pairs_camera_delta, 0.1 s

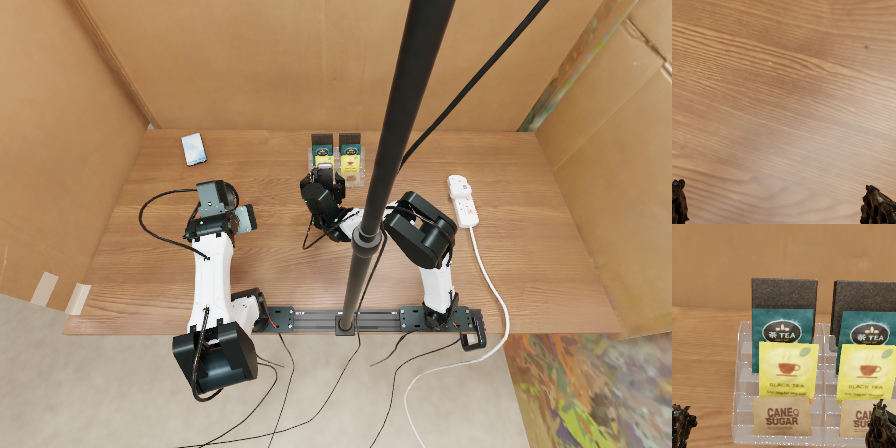R -41 -145 922, -3 -74 68, 100 -3 0, 74. L -285 -11 832, -16 -9 98, 96 -23 14, 76. Camera 899, 1 -48 -88

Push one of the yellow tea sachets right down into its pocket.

R: position x=+2 y=+0 z=+0 rotation rx=+0.2 ry=-0.1 rz=+0.3 grip=-1 | L: position x=+0 y=+0 z=+0 rotation rx=-0.1 ry=-0.1 rz=+0.1 grip=+1
